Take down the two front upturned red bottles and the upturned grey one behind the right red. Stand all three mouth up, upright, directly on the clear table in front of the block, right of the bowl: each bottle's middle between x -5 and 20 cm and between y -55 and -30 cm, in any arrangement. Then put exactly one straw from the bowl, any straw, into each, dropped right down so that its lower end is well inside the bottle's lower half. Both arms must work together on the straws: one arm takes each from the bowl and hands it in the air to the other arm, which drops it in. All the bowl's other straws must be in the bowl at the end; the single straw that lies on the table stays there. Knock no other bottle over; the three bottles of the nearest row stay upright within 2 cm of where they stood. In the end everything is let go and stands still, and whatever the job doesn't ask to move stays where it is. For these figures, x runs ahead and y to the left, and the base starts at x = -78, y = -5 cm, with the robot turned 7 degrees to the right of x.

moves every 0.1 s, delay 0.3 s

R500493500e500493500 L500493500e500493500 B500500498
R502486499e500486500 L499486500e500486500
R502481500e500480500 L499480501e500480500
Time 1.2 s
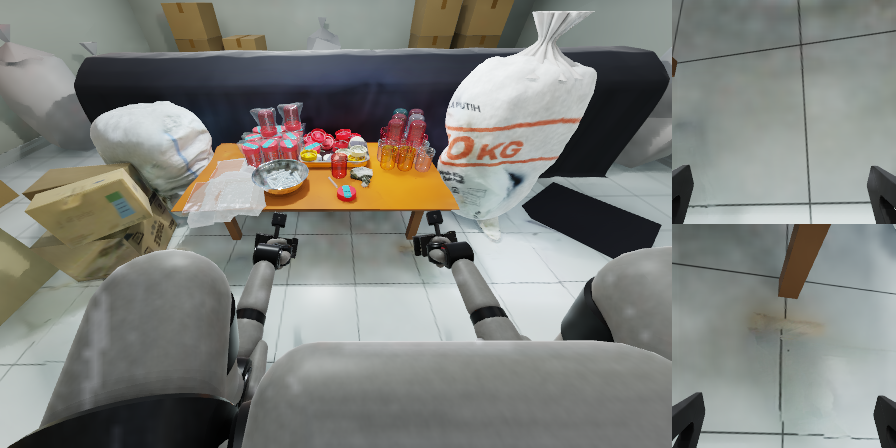C544 R580657385511564576598482501089e570606266 L445657384487565575598521498089e453606267

R501479500e500479500 L499478501e500479501
R501478500e500479500 L499478500e500478500
R502478500e500478500 L499479500e500478500
R501478500e500478500 L499478501e500478500
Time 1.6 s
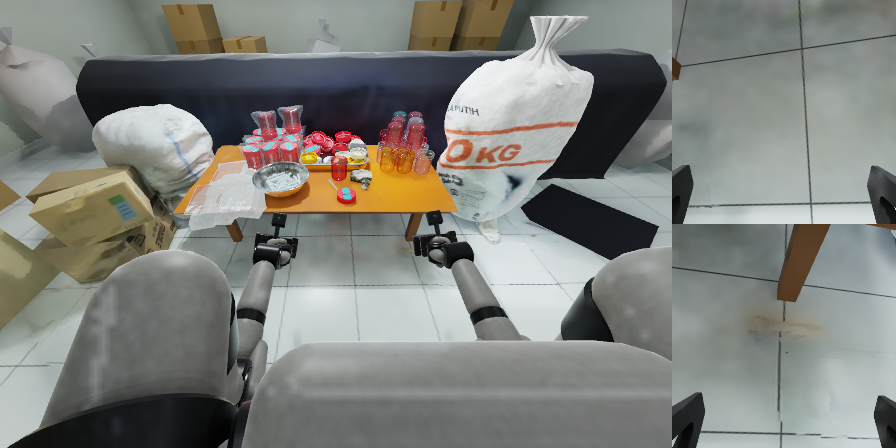C544 R580655384512564576598482500089e570604265 L445656384488565575598521497090e452605266

R501478500e500478500 L499478500e500478500
R501479500e500478500 L499478500e500478500
R501479500e500478500 L499478500e500478500
R501478500e500478500 L499478501e500478501
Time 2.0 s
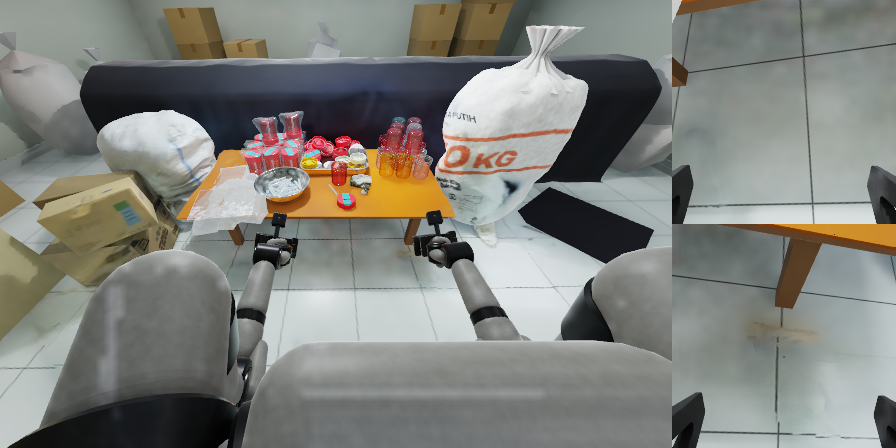C544 R582653386511564576598482501089e572602267 L447653385487565575598521498090e455602268

R501479499e500479500 L499478501e500478501
R501478499e500478500 L499478500e500478500
R501478500e500478500 L499479500e500478500
R501479500e500478500 L499478500e500478500
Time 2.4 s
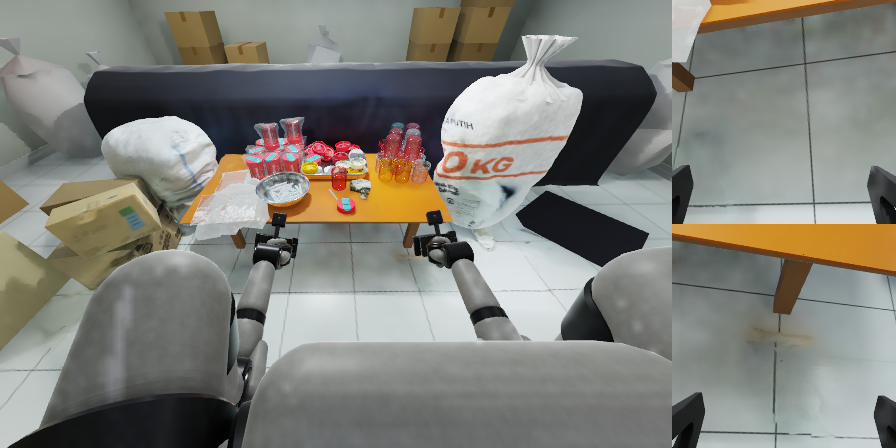C545 R583654386511564576598482501089e573604267 L447655385487565575598521498090e456604268

R501479500e500479500 L499478500e500478500
R501478500e500479500 L499478500e500478500
R500478500e500478500 L499478501e500478501
R501479499e501478500 L499478501e500478501
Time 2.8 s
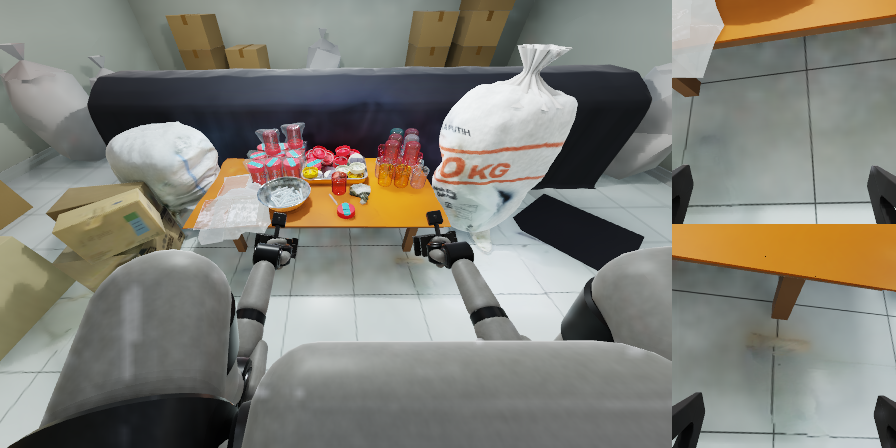C544 R584652386511564576598482501089e574601267 L449653385487565575598521498090e457602267

R501482499e500482500 L499482500e500482500
R502489500e500489500 L499489500e500489500
R501496500e500494500 L499496500e500494500
Re500496500 Le500496501
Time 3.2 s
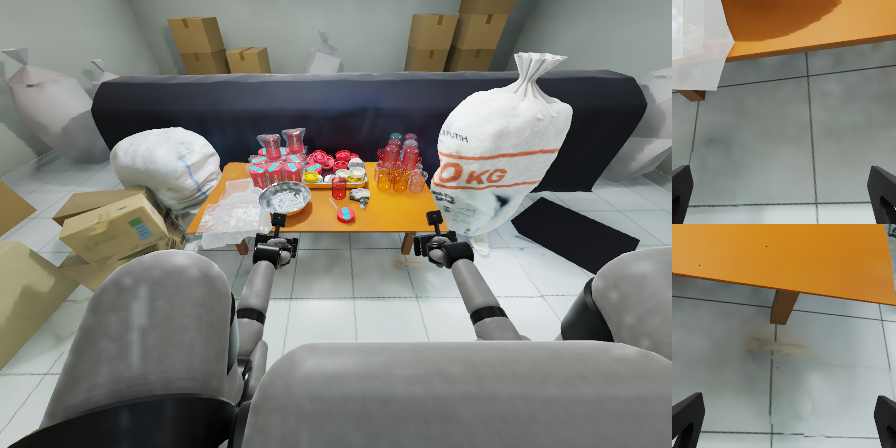C544 R582652388511564576598482501089e572602270 L447652388488565575598521498090e455602270

Re499496500 Le500496501
Re499496500 Le500496500
L499501499
L499501499
L498501498
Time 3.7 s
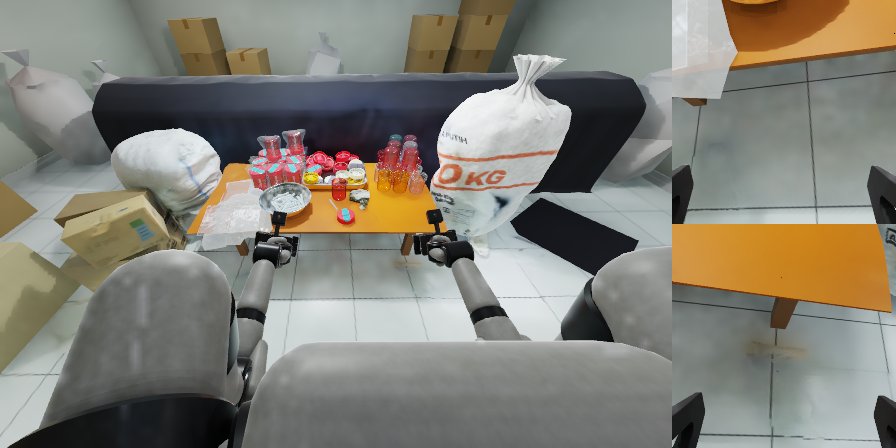C544 R583654388510564577598482501089e575605269 L449654387487564576598521498090e457605269

L499501498
hold
hold
R495491495500500501500 L497498493499501499500
R489482491501500503500 L495497485498503499500
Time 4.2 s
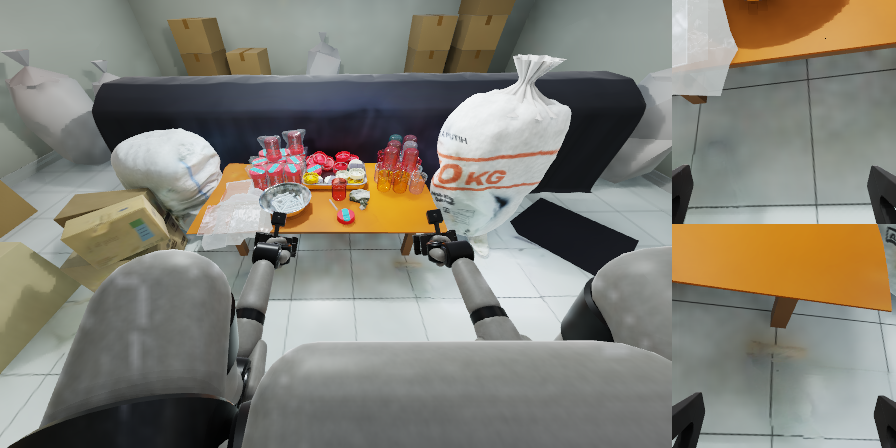C544 R584654388511564576598482501089e575605269 L448655387487564575598521499090e457605268

R477464483503501507500 L489494468496507497500
R469454475503502509500 L483495454493509495500
R466449472504501510495e477513473 L474495443492510496500
R466451472504501510495e471512477 L477495439491511496500
R474463479503502508500 L480495438491511496500
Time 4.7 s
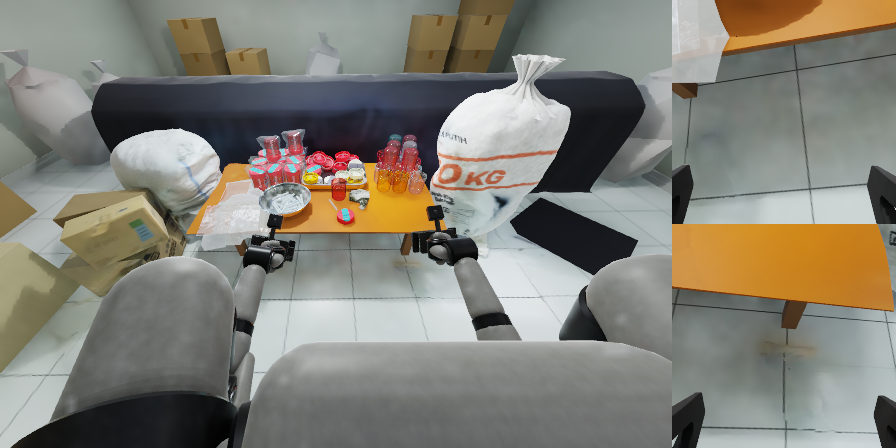C544 R578644383507563577599488501089e573607264 L447652379494568573598517491090e451605261

R482475486502501505500 L481494439491512495500
R491490493 L483495441492512495500
R497495498 L485496444492511496500
R498498500e490501500 L493498459493508496500
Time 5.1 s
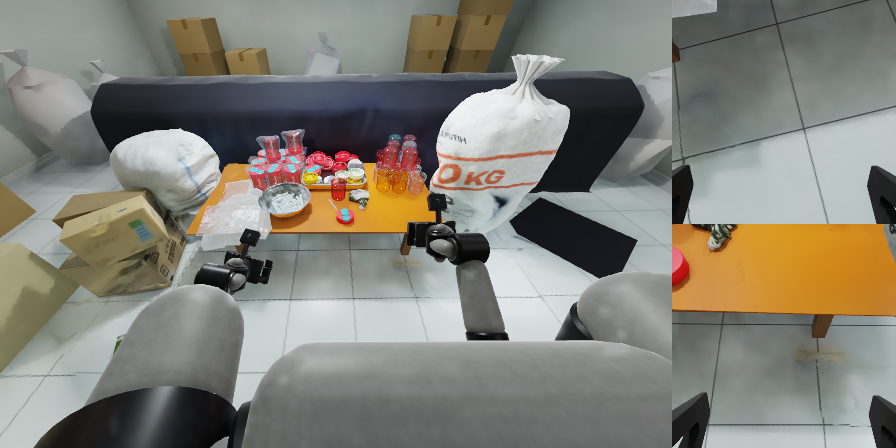C544 R566627373501560580600499499084e566611256 L437649355509575565597509476090e438601242

R498498500e489501500 L497498474496506497500
R496498500 L502497489499504498500
R497497500 L501496497
R498498500 L503496500
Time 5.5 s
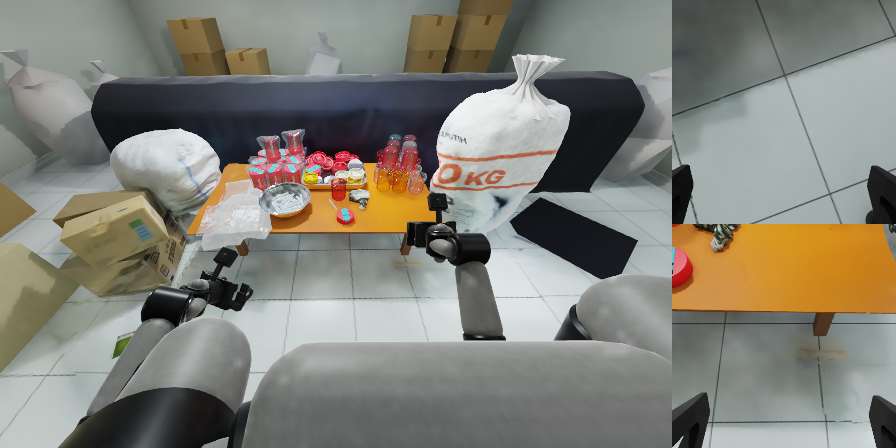C544 R566626372502560580600499499084e564612255 L429648336519581555594501465090e432595227

R499498500 L504497500
L504497501
L503497501
L502497501
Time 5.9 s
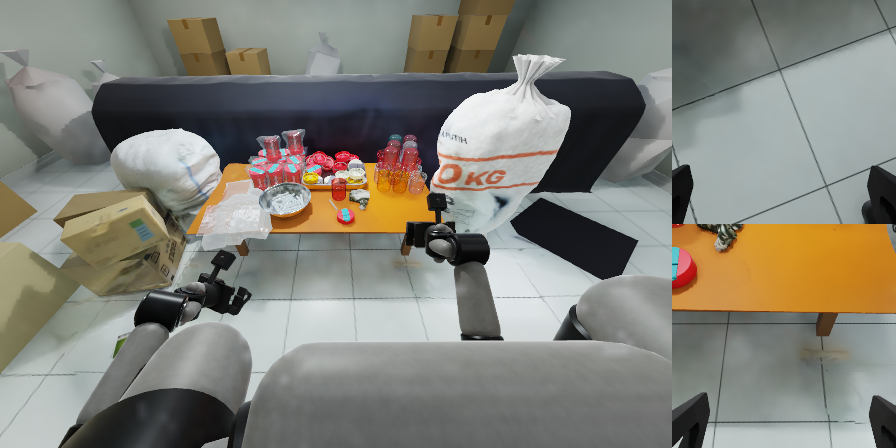C544 R565625372501560580600500499084e563612255 L429648334521581554593500464090e432594225

L501497500
L500498500
hold
B505499500
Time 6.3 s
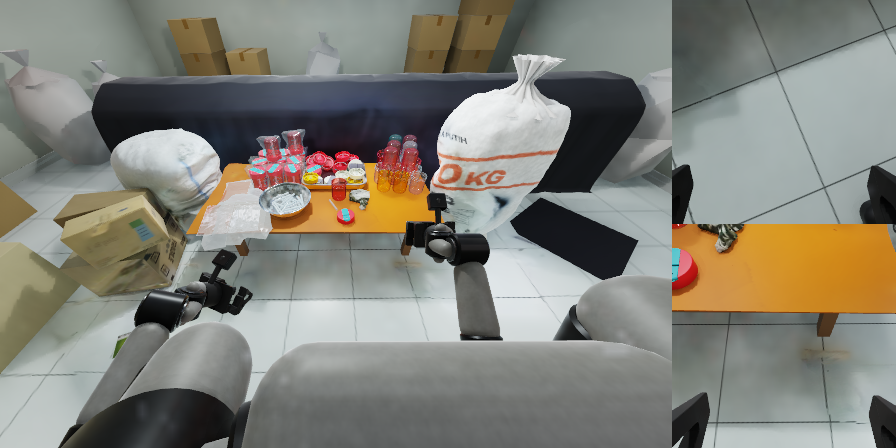C544 R565625372501560580600500499084e562612255 L430648334522581554593500463090e432594225

B510499501
B514498501
B518498501
B519498500
B519498500
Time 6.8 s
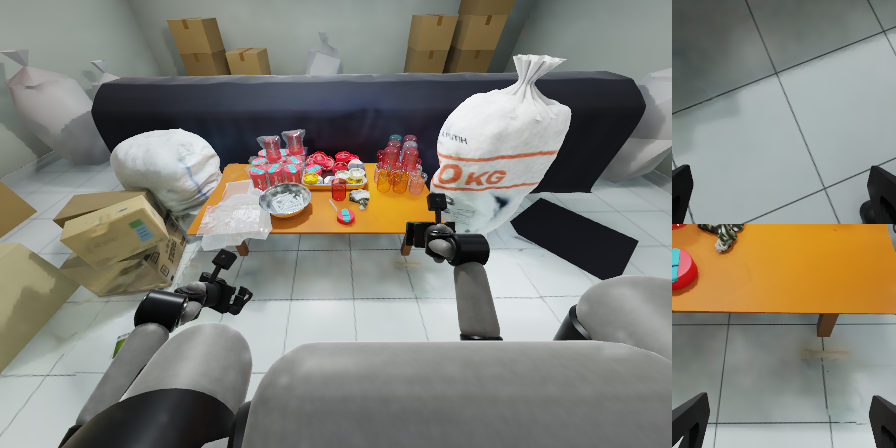C544 R565625373501560580600500499084e562612255 L430648335522581555593500463090e432594226

B519498501
B519498501
B519498501
B519497500
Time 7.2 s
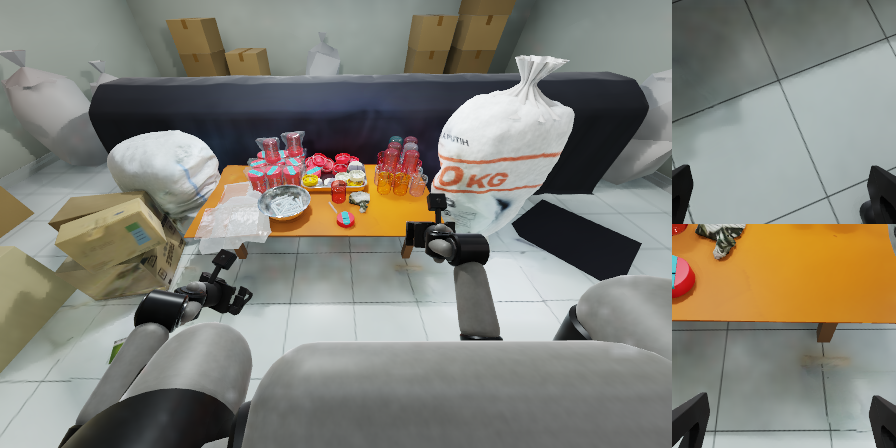C544 R562627368501560580600500498084e558613251 L426649331522581554593500462090e428595221

B519497500
B519497501
B519498501
B519498501
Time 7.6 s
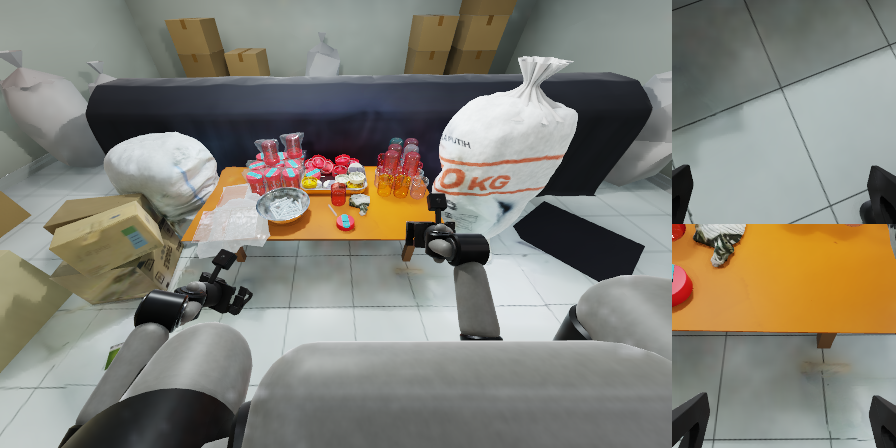C544 R562626370501560580600500498084e559612252 L427648332522581554593500462090e428594223

B519498501
B519498501
B519498501
B519498501
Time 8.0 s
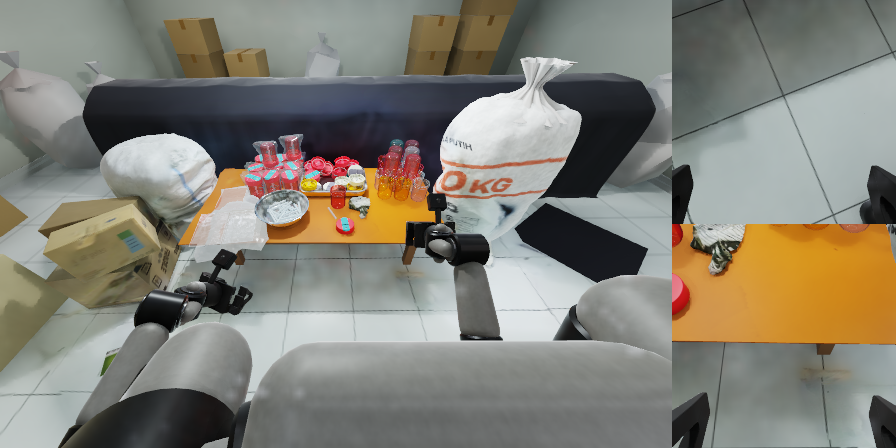C545 R564624371501560580600500498084e561610253 L429646334522581554593500462090e430592224

B519497501
B519497501
B519497501
B519498501
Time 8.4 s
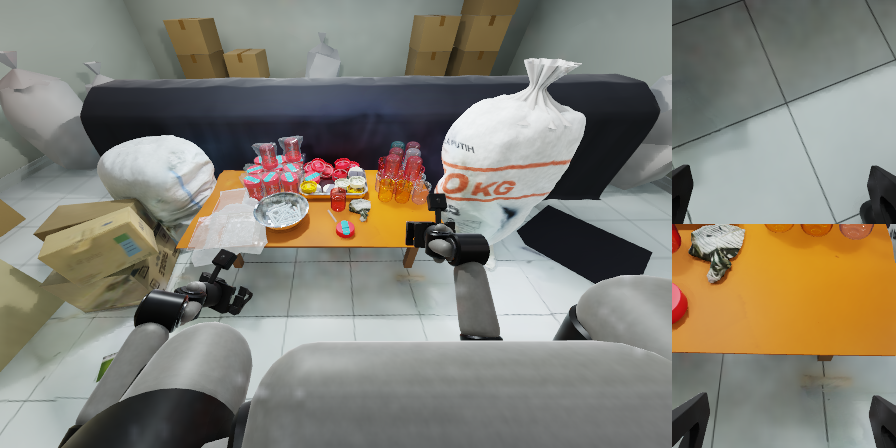C544 R567622370501560580600500499084e564608253 L432644333522581555593500463090e434590223

B519498501
B519498501
B519498501
B519497501
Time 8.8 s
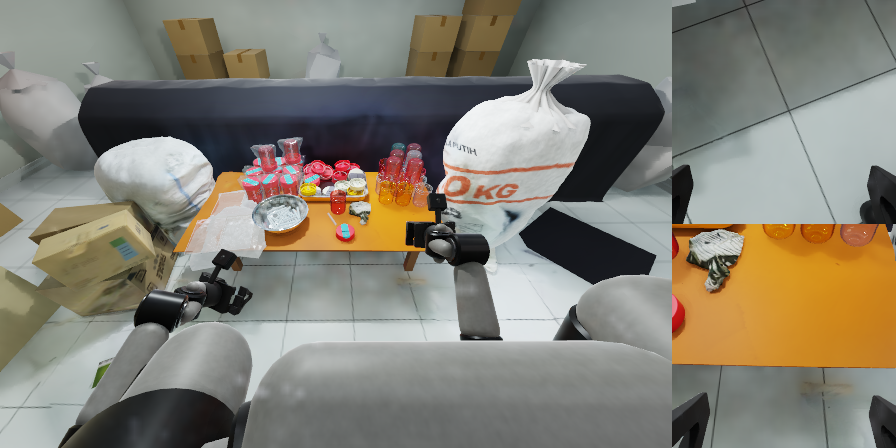C544 R564624375500560580600500500084e563610258 L429646336521581555593500464090e432592226

B519497501
B519497501
B519498500
B518498501
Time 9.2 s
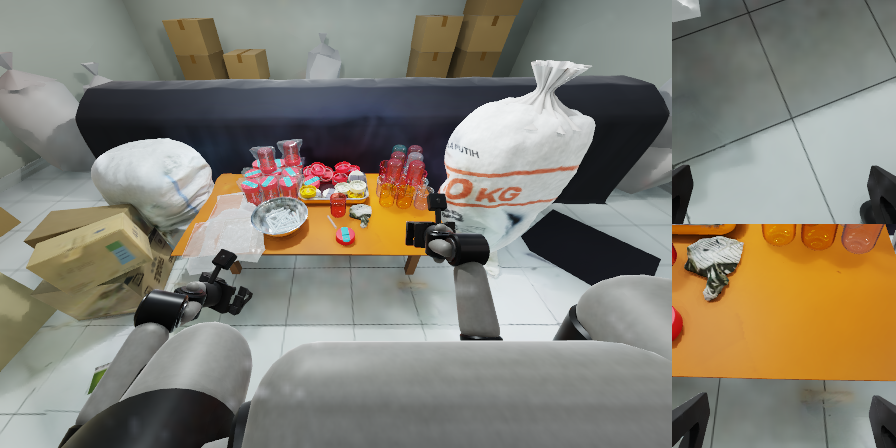C545 R562626372500560580600500500084e561612255 L428648333521581555593500463090e430594224

B518498501
B519498501
B519498501
B519498501
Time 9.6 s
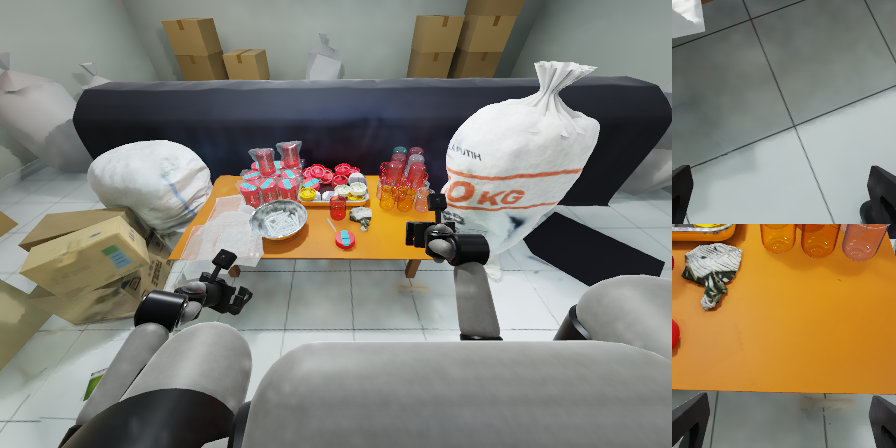C544 R562624372500560580600500500084e561610255 L428646334522581555593500463090e430593224

B519497501
B519497501
B519497501
B519498501
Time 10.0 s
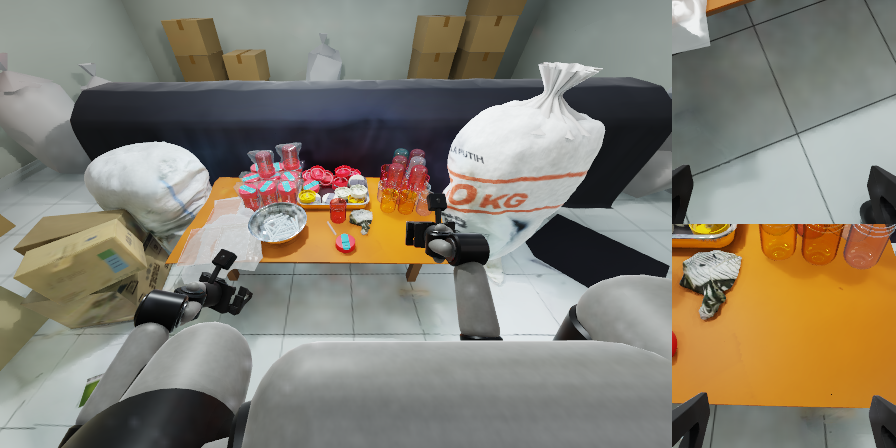C544 R564624372501560580600500499084e562611255 L430646334522581555593500463090e431593225

B519498501
B519498501
B519498501
B519497501
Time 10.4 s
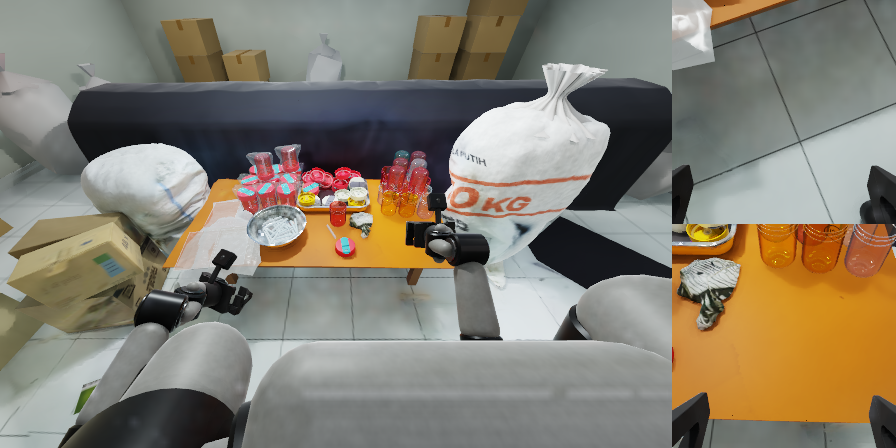C545 R564625369502560580600500497084e560612252 L428647333523581554592500461090e429594224

B519497501
B519497500
B519498501
B519498501
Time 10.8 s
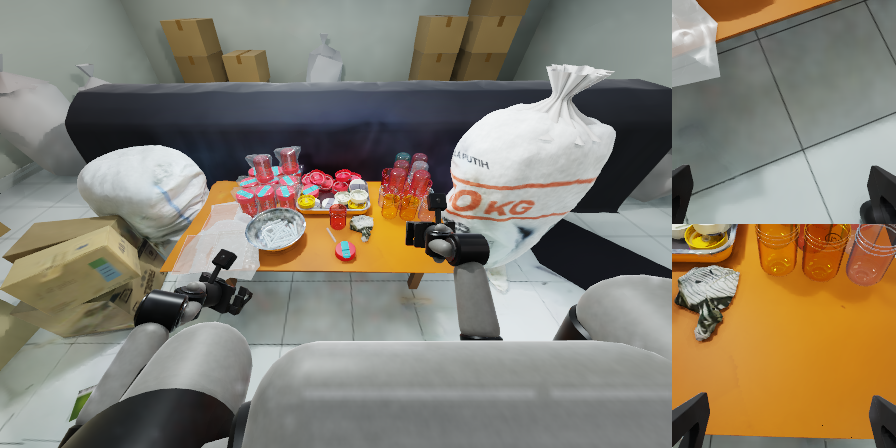C544 R564625369502560580600500497084e559611252 L428647333523581554592500461090e428594224

B519498501
B519498501
B519498501
B519498501
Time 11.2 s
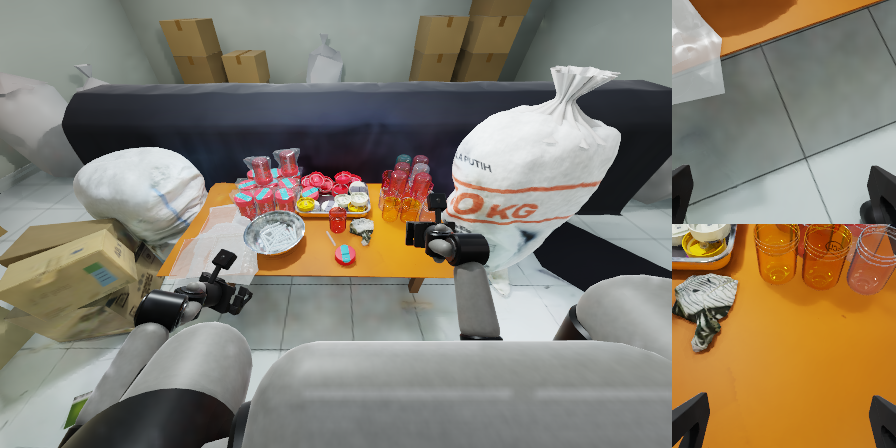C544 R564625370501560580600500499084e562611253 L430647333522581555593500463090e431593223

B519497501
B519497501
B519497501
B519498501
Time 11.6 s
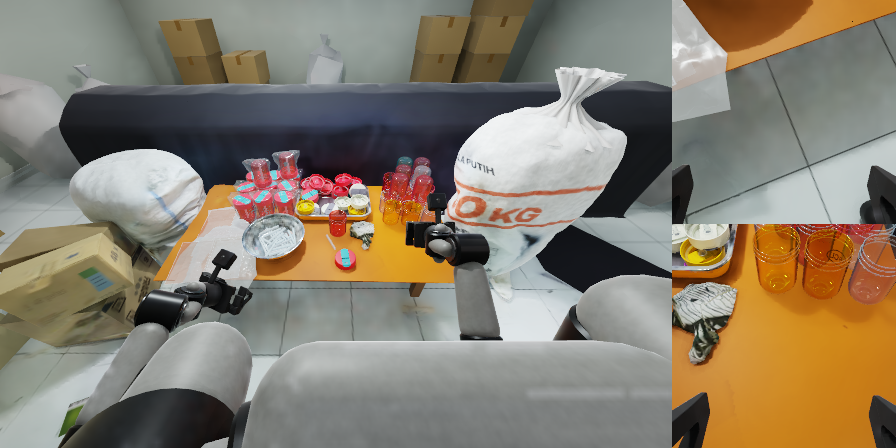C545 R561624368502560580600500498084e557610251 L426646331522581554592500462090e426593222

B519498501
B518498501
B518498501
B518497501
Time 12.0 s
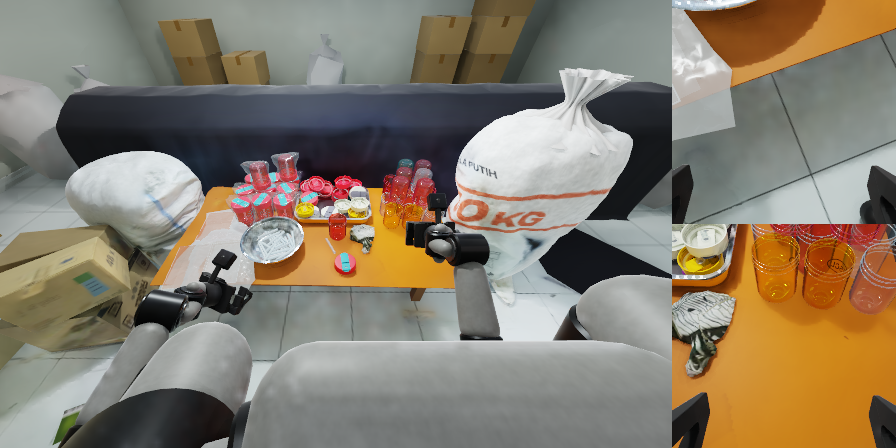C544 R562624372502560580600500498084e558610255 L426646336522581554592500462090e427593226

B519497501
B519497501
B519498501
B519498501
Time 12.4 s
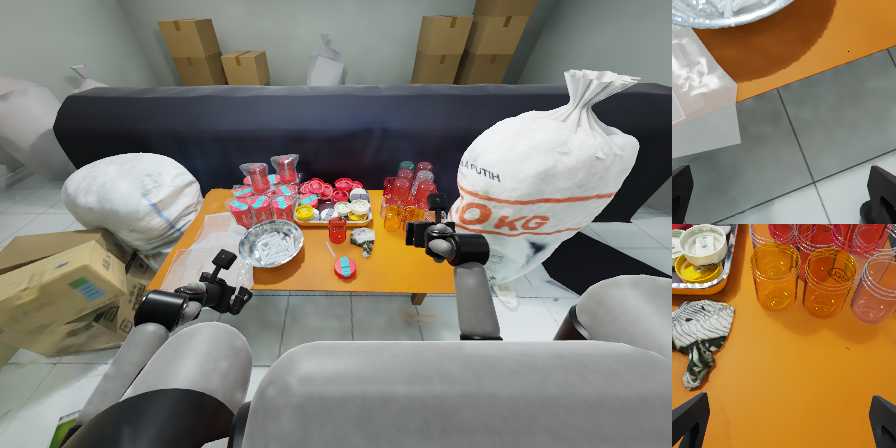C545 R564625373501560580600500499084e562612255 L430648335522581555593500463090e431594225

B519498501
B519498501
B519498501
B519498501
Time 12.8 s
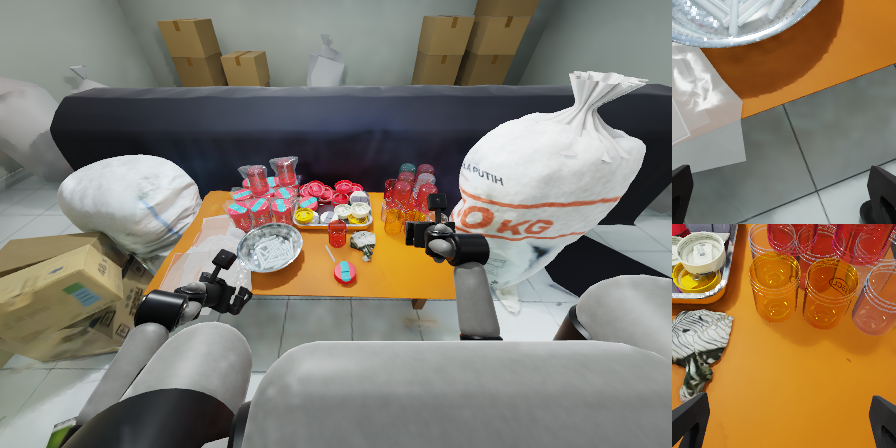C545 R568629370501560580600500498084e565615253 L433651333522581554593500462090e434597223

B519497501
B519497501
B519497501
B519498501
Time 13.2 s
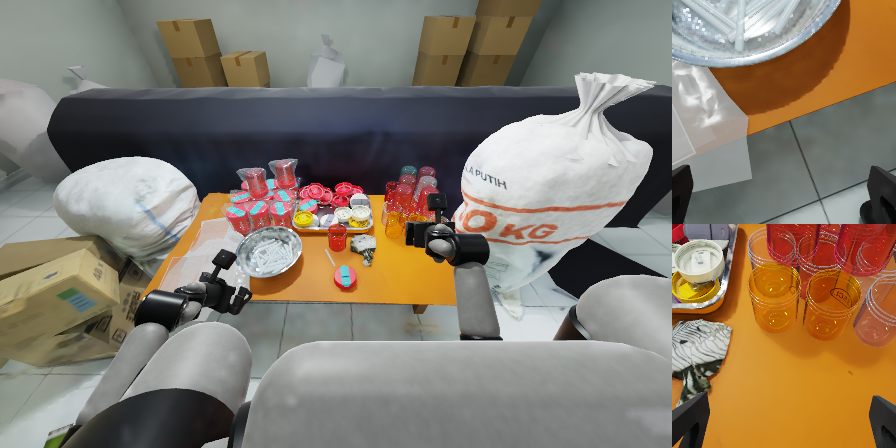C544 R563624371501560580600500498084e560611253 L428647334522581554593500462090e429593224

B519498501
B519498501
B519498500
B519497501
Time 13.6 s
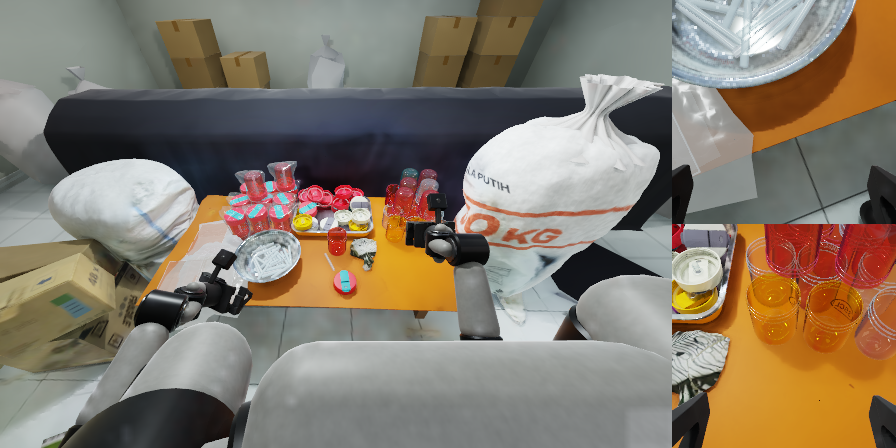C546 R563627367500560580600500499084e561613249 L428649328522581555593500463090e430595219

B519497501
B519497501
B519498501
B519498501
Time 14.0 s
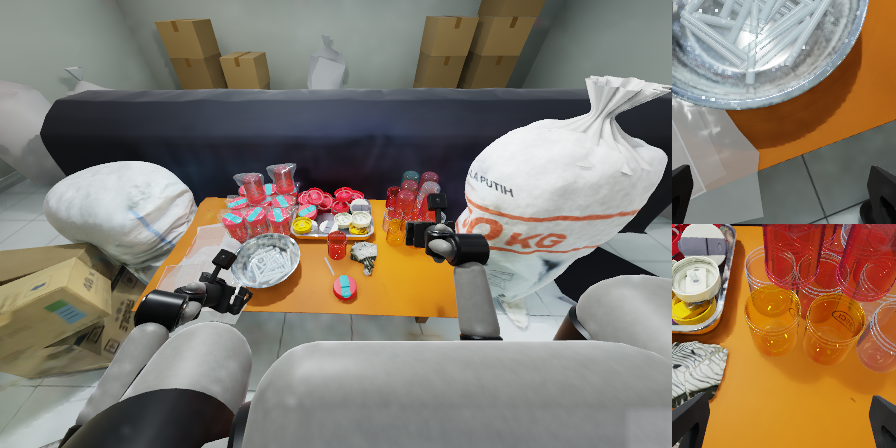C544 R564623372501560580600500498084e561609254 L429645335522581554593500462090e430591225

B519498501
B519498501
B519498501
B519497501
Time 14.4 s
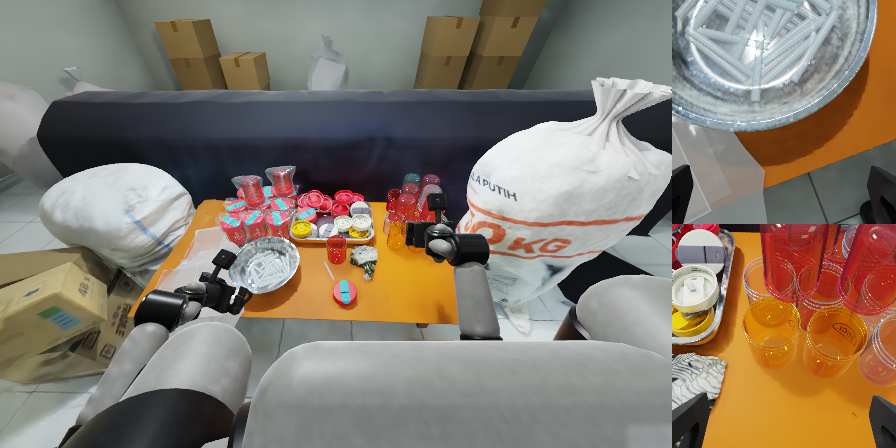C545 R566626370501560580600500499084e564613252 L431649332522581555593500463090e433595222

B519497501
B519497501
B519498501
B519498501
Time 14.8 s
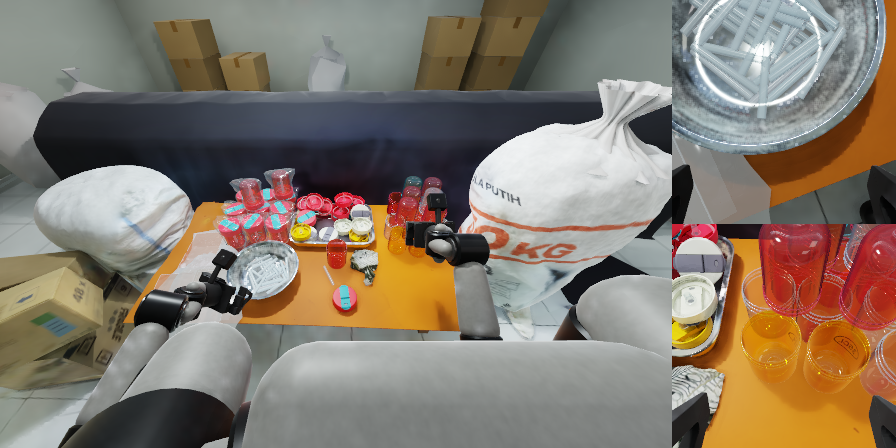C544 R564621368502560580600500497084e559607251 L428643332523581554592500461090e428589223

B518498500
B518498501
B518498501
B519497501
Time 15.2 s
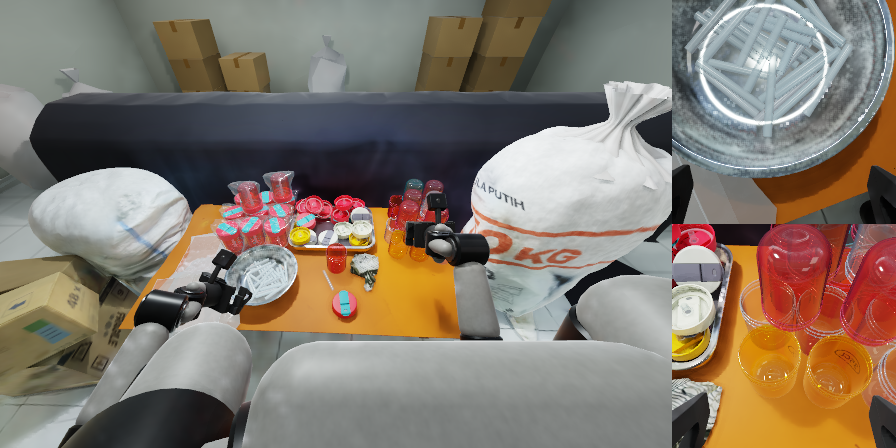C544 R563626367501560580600500499084e561612250 L428648329522581555593500463090e430594219

B519497501
B519497501
B519498501
B519498501
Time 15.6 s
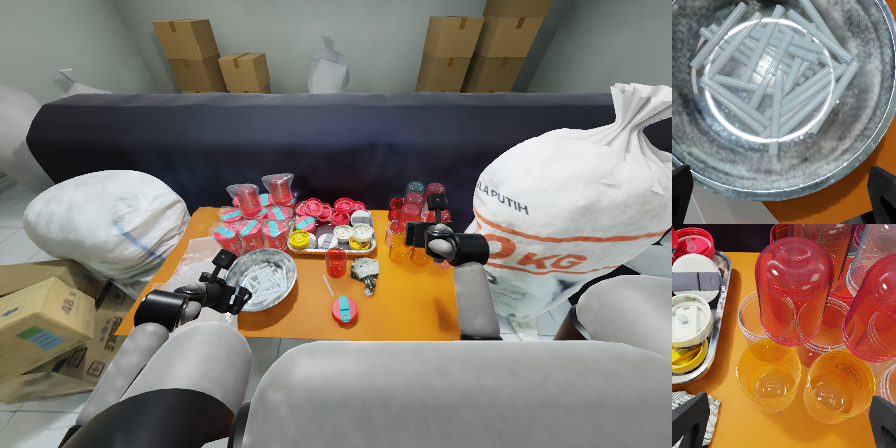C544 R563628374501560580600500498084e559615256 L428651337522581554593500462090e429597227

B519498501
B519498501
B519498501
B519497501
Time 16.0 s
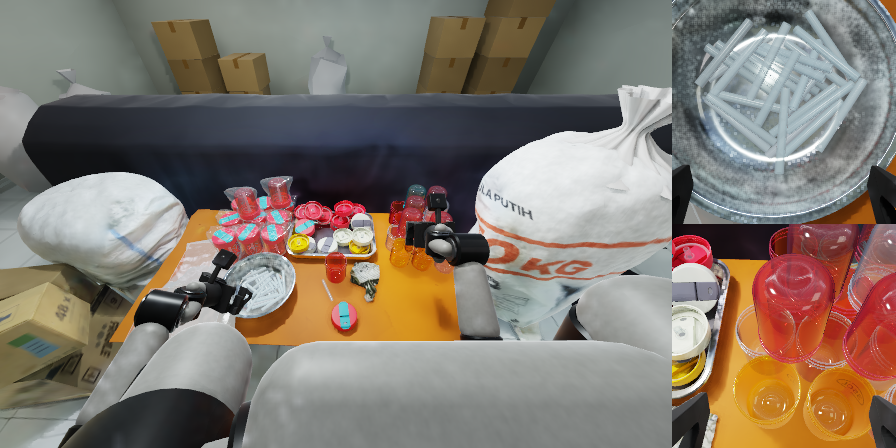C544 R561624371502560580600500498084e557611254 L426647335523581554592500462090e426593226

B519497501
B519497501
B519498501
B514498501
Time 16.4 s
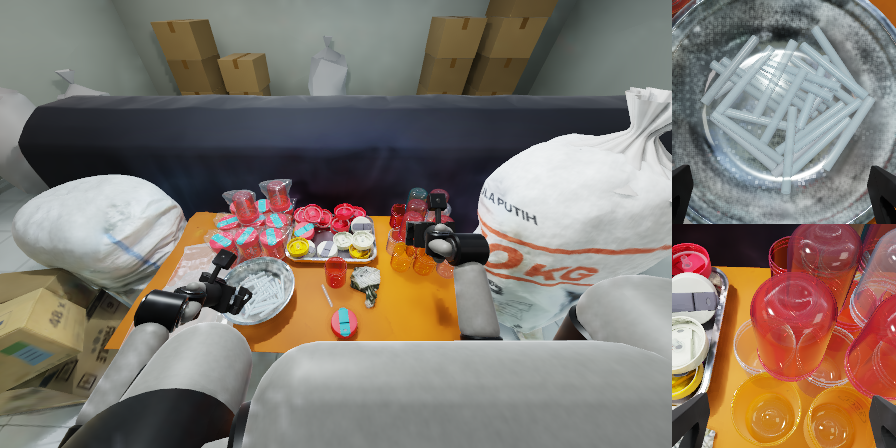C544 R564626373500560580600500500084e563612255 L429648333521581555593500464090e432595224

B509499500
hold
hold
hold
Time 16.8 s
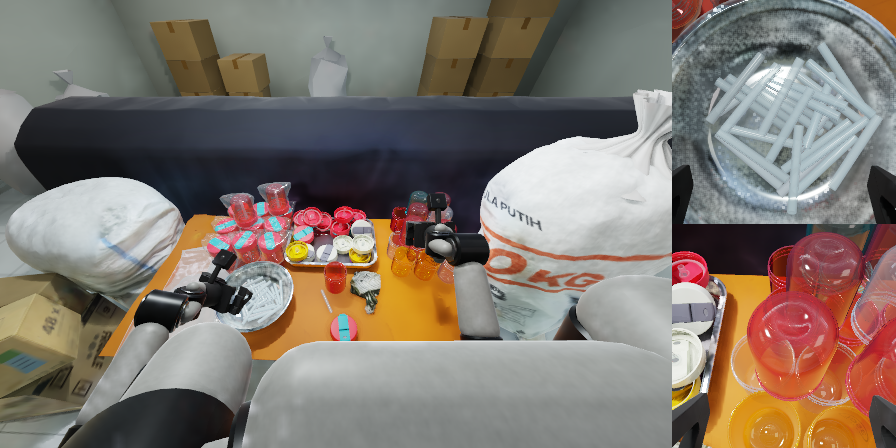C544 R563622372501560580600500499084e560609254 L428645334522581555593500463090e430591224

hold
R500506508498500500500 L504498501500500498500
R501513516496500500500 L508498502500501497500
R502517523495500501500 L518497503500501493500
R504516526496501501500 L525495505501501490500
R507517527497501500500 L536493506501502486500
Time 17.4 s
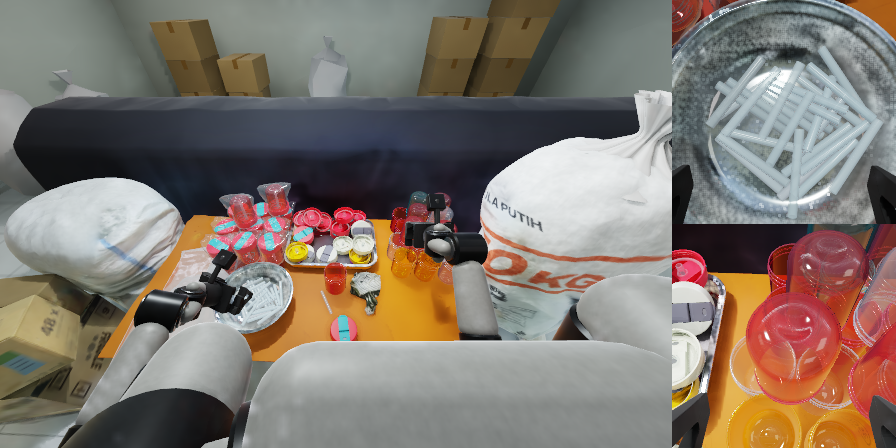C544 R563625373500562579600500499084e560608256 L428645334522581555593500463090e430591224

R505518526498501500500 L541491507501503484500
R505513520 L544490508501503483500
R503507513 L544489509501503483500
R503502507 L545489509501503482500
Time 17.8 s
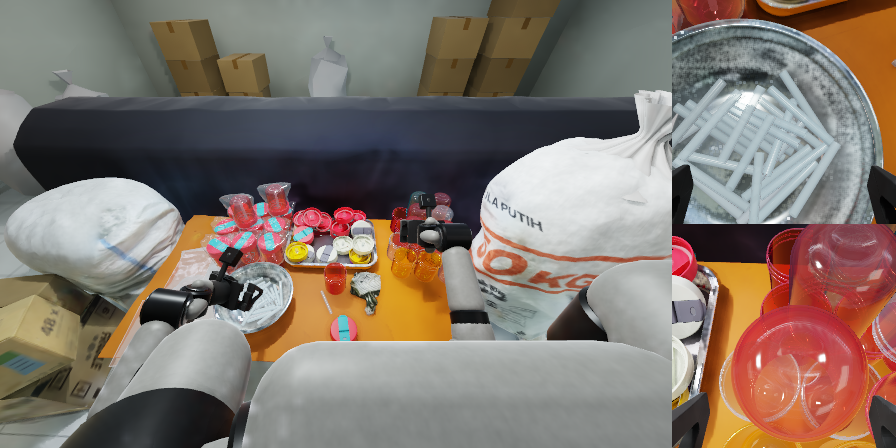C544 R563634383500567574600501499084e560606265 L438643335535576555591487461090e432593225

R504501504 L545489509502503482500
R504500502500500499470 L544490508502503482500e508506508
R504499502500500499471 L543490508501503482500e508506509
R503499501500501500484e496499501 L540490509501502484500
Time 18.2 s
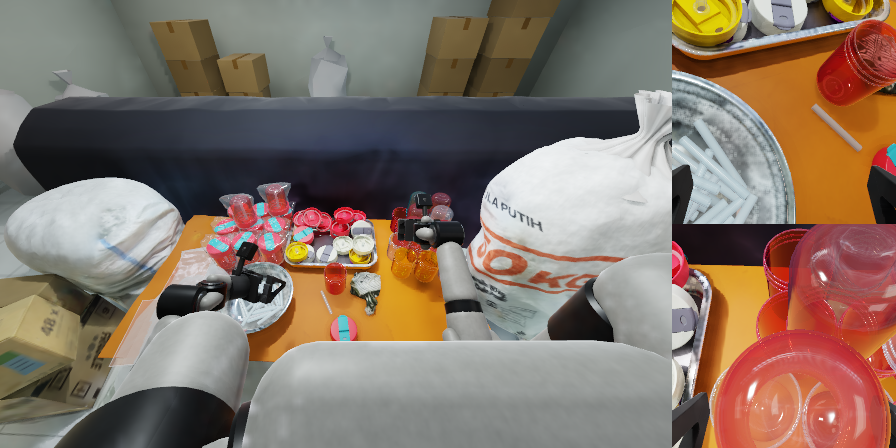C544 R563637387500567574600502499084e559604269 L453640338551566554585469457089e435597228

R503499501500501500486e495499501 L540489510502501483500
R503495499500501500486 L541490510502502482500
R504491498500500500486 L541490510501502483500
R503482496501500503490 L543487510502503483500
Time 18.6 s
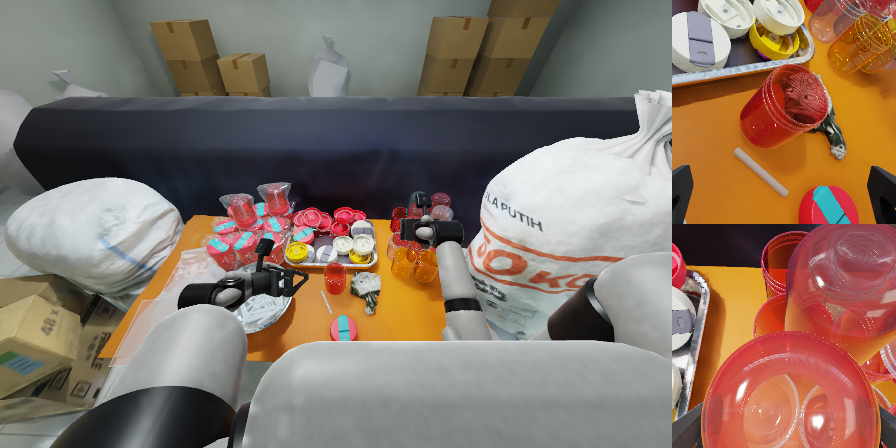C544 R563637388500567574600501499069e559604270 L473636341570549552571448453089e440600232

R502477494503499506490 L543486510502502482500
R501478490507497516490 L542488509501502482500
R499486484510494524490 L542488509502503482500e516506513
R501492479511493527490 L542487510502503482500
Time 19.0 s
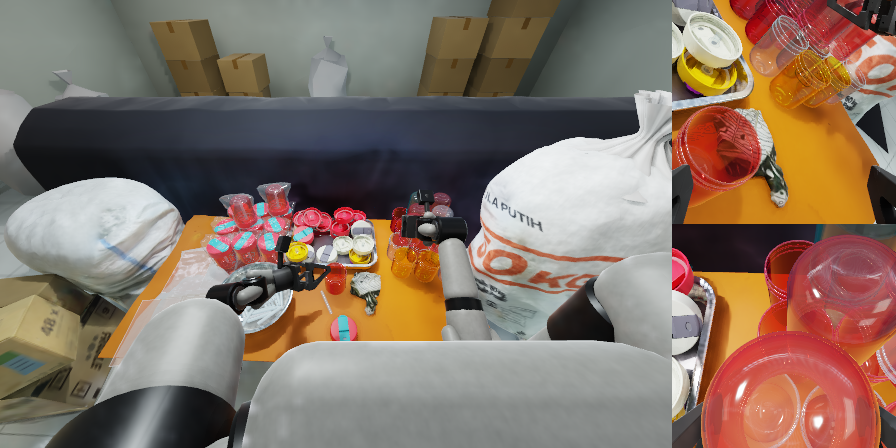C544 R563632387498566575600504500069e559605269 L490632345581530551556434450089e447604236

R498492478512492530490 L541488510502503482500
R498490479513493531490 L542487510502502482500
R499489479514493531490 L542486509502502482500
R497488479514492532490 L542486509502503482500
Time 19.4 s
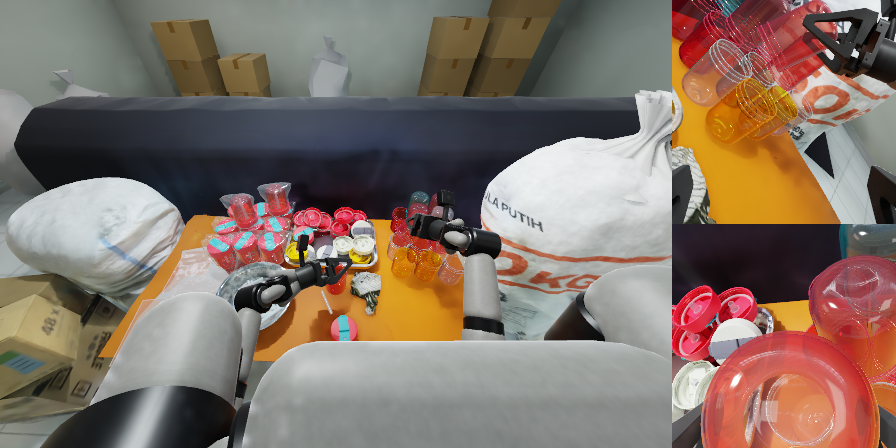C544 R562625381470548582592537512069e559608261 L506629348588508548536424447089e454607240

R499490480513493532490 L542486509502503482500
R499491480512493532490 L541486510502502483500
R498489480513493532490 L541486509502502484500
R501488481513493531490 L534488508501503486500
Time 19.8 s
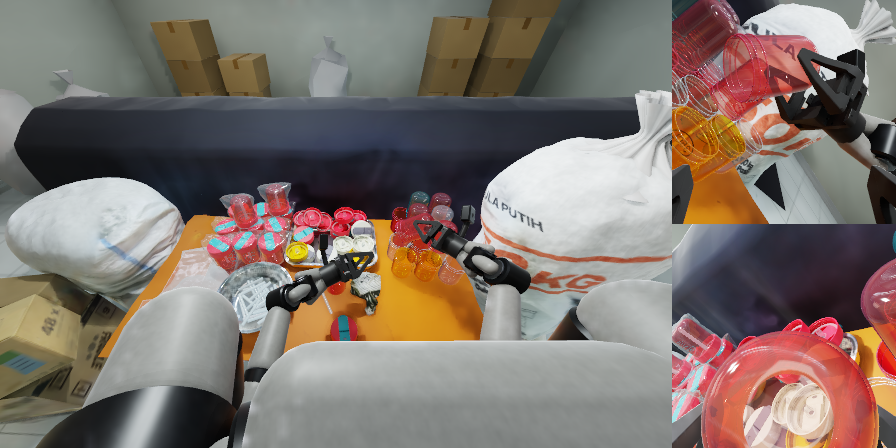C544 R562620373446512583565568532069e556610253 L523625351588486544515418444089e463609246

R501489481512493529490 L529489507501503488500
R502492487509496521490 L519491506502501492500
R501494492506498514490 L515493503502501495500
R501496496503499507490 L508496501
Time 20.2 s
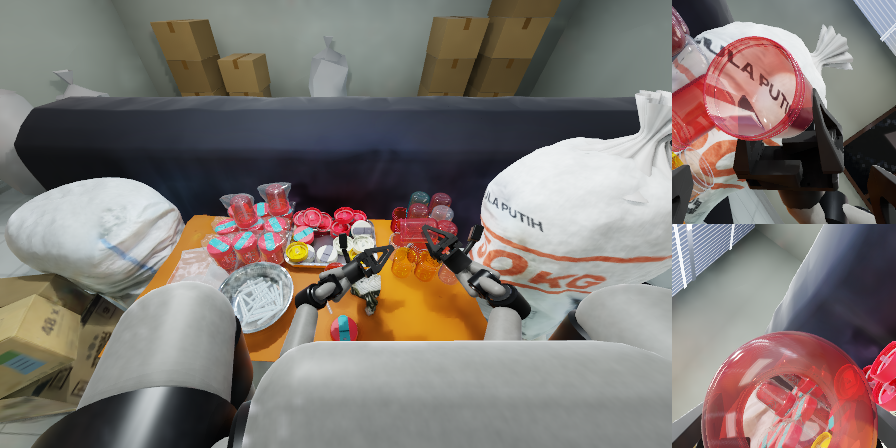C544 R560616366440476576531581550069e554610251 L536622353585468542497418444089e472609252

R502498498501500503490 L505497500
R502497499 L504496500
R502498499 L503497499
R502498499 L503497500
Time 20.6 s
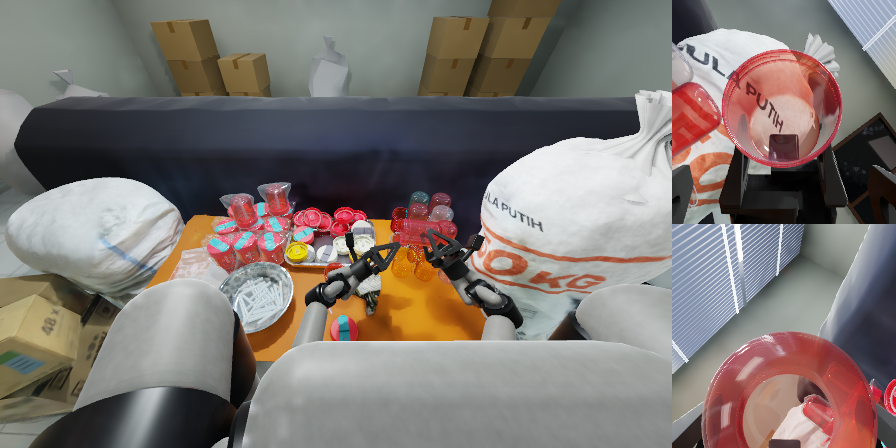C544 R560614362444457571511581558069e554610251 L541621355583462541491419442089e475609255

R502498499 L503497499
R502498499 L503497500
R501499500 L502498500
hold
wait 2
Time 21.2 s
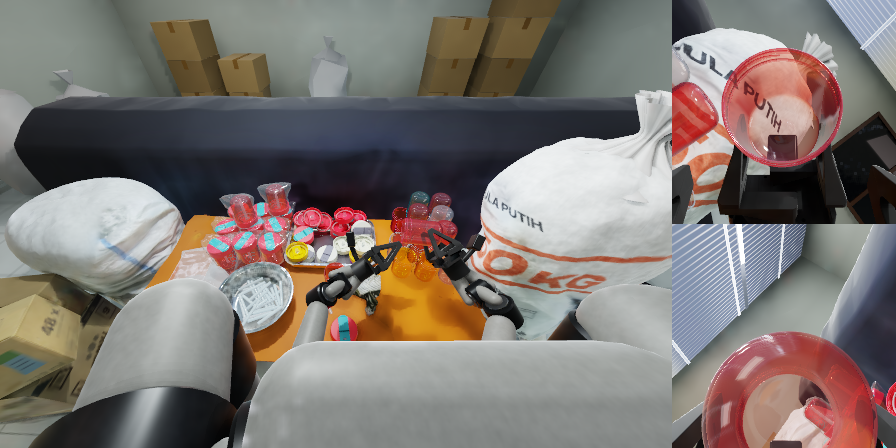C544 R561614362444456571510581558069e554610251 L542620355583461540490419442089e476609256

hold
L509494506
L518488512
L526481518
L528480521
L521487515
L513492510
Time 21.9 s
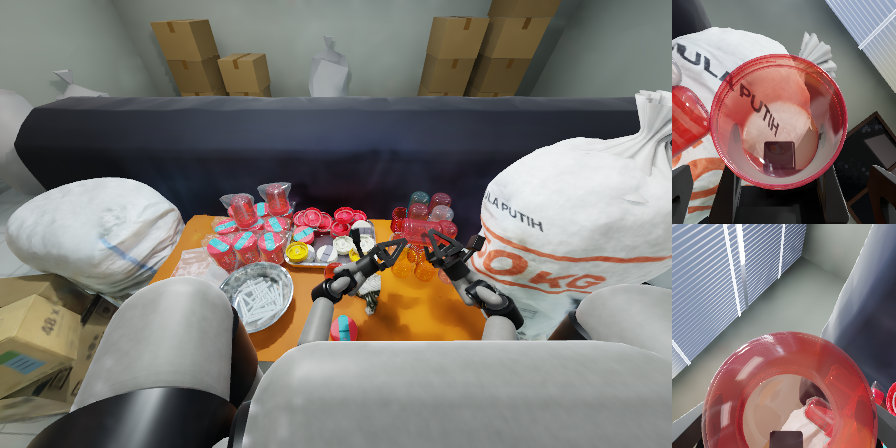C544 R561614362445456571510581558069e554610251 L547617357583460539489419442089e478608258

L505499505
L503502502
L501501502499499501465
L501501502498499501465
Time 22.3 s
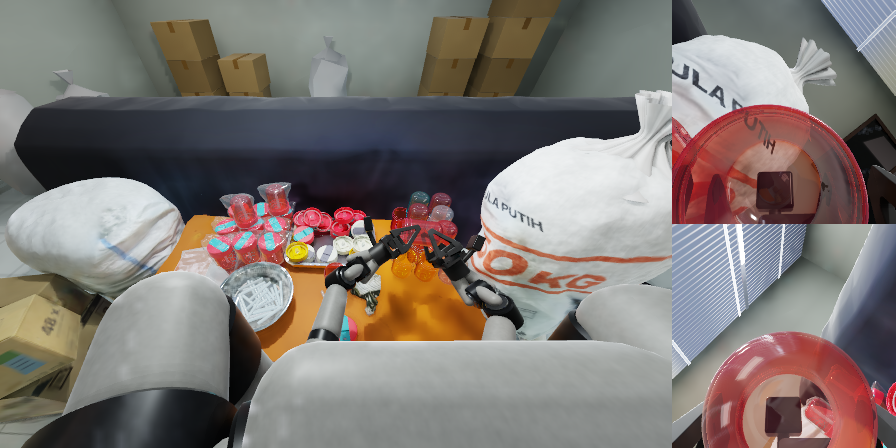C544 R561614362445456571510581558069e554610251 L554612362583460539488420441089e483606263

L500501501499499500480
L500500501499499500485
R500500500500500499522 L500500501499500500486
R501501499500500499522 L500500501499500500486
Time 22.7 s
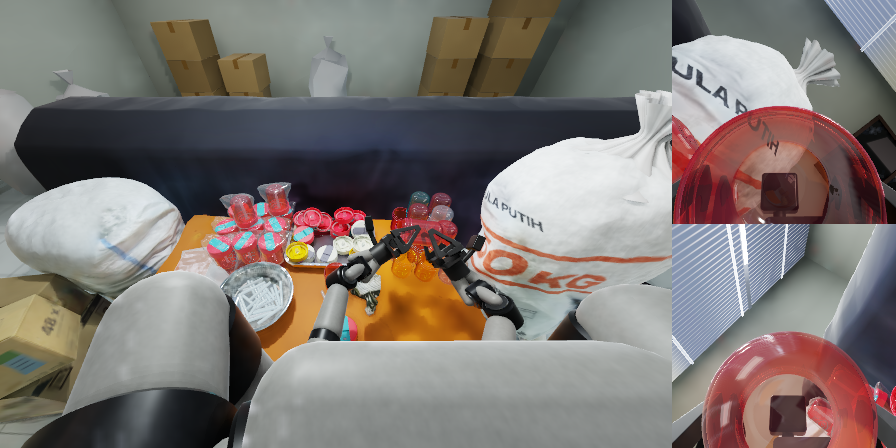C544 R561613362445455570509581559069e554610251 L555612363583460540490420441070e483606264

R505501495500500500517 L495500501
R510501490 L490501502
R520499485498501496500 L487505498502501506490
R526497482497501492500 L483510495504502512490
